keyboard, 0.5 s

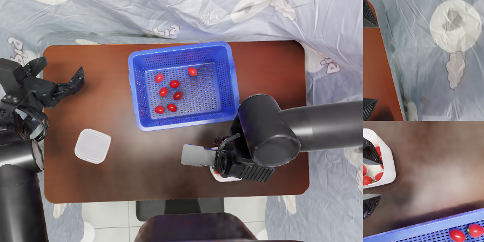R 134 660 -84, -3 100 -2, 15 2 99, 49. L -323 626 193, 19 60 78, 97 2 -26, 103. Camera 788, 3 100 2, 100 -3 0

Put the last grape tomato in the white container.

R> a36 r10 w58 k1 e13 j1
